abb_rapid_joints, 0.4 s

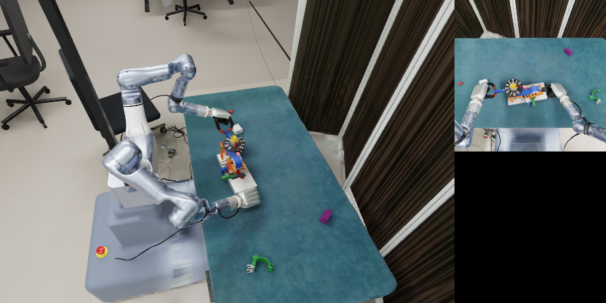R joints 41 -99 15 -66 -66 40 7, 432 -126 18, -15 83 -54, 98 17 0, 0, tips -15 102 93, -38 110 128, -34 77 77, -48 82 64, -65 80 58. L joints -88 -85 32 -117 5 90 -25, 410 192 129, 14 -63 -76, 98 22 0, 17, tips -6 102 111, 12 114 144, 13 82 71, 32 78 72, 49 80 66. Camera 225 -829 1142, 12 65 -75, 98 -19 -1
T_ROB_R: MoveAbsJ [40.8,-98.9,14.9,-66.2,-66.3,40.1,6.7], vmax, fine, tool0;
T_ROB_R: g_MoveTo 0.0;
T_ROB_R: Set_thumb [-15.4,102.3,93.2];
T_ROB_R: Set_index [-37.6,109.5,128.0];
T_ROB_R: Set_middle [-34.3,77.5,77.2];
T_ROB_R: Set_ring [-47.5,81.6,64.4];
T_ROB_R: Set_little [-65.3,80.3,58.2];
T_ROB_L: MoveAbsJ [-88.4,-85.1,31.8,-117.5,4.5,90.0,-24.8], vmax, fine, tool0;
T_ROB_L: g_MoveTo 16.6;
T_ROB_L: Set_thumb [-5.7,101.6,110.6];
T_ROB_L: Set_index [12.1,114.1,144.4];
T_ROB_L: Set_middle [13.1,81.6,71.5];
T_ROB_L: Set_ring [32.4,78.4,72.2];
T_ROB_L: Set_little [49.3,80.3,65.6];

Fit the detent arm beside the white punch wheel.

T_ROB_R: MoveAbsJ [41.1,-99.3,14.9,-66.7,-66.3,40.1,6.5], vmax, fine, tool0;
T_ROB_R: Set_thumb [-15.5,102.2,93.3];
T_ROB_R: Set_index [-37.6,109.3,127.8];
T_ROB_R: Set_middle [-34.2,77.5,77.0];
T_ROB_L: MoveAbsJ [-88.6,-86.2,31.0,-116.8,3.4,90.2,-24.4], vmax, fine, tool0;
T_ROB_L: g_MoveTo 0.0;
T_ROB_L: Set_thumb [-5.7,101.5,110.9];
T_ROB_L: Set_index [12.1,113.9,144.4];
